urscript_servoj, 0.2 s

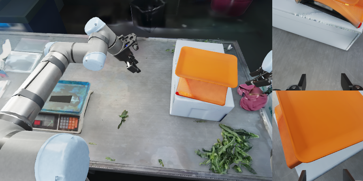R joints -115 -92 -93 -78 119 -76, 485 -527 349, 29 41 -87, 80 -60 -1, 61. L joints -94 -100 -89 -71 60 70, 582 -6 326, 12 -51 -85, -98 -22 0, 60. Camera 2 -32 956, 56 4 -83, 3 -100 -3
servoj([-1.9988, -1.6104, -1.6208, -1.3691, 2.0834, -1.3308]) # right
rq_move(78) # right
servoj([-1.6375, -1.7485, -1.5513, -1.2340, 1.0437, 1.2248]) # left
rq_move(79) # left

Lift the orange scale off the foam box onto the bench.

servoj([-2.0376, -1.8030, -1.4687, -1.4820, 2.1052, -1.6429]) # right
rq_move(101) # right
servoj([-1.7611, -2.0577, -1.1814, -1.4248, 1.0038, 1.4791]) # left
rq_move(102) # left
